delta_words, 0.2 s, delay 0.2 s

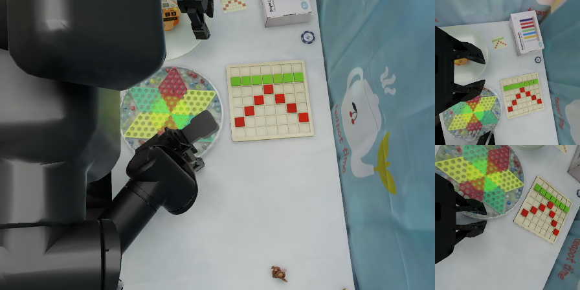R -56 1065 211, 27 95 14, 54 -2 -84, 19. L -23 951 520, 20 98 -2, -13 0 -99, 49. Camera 1092, 0 98 22, 100 0 0

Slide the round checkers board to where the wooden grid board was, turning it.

R right 1 down 10 tipaway 0 close 4 L right 0 open 1
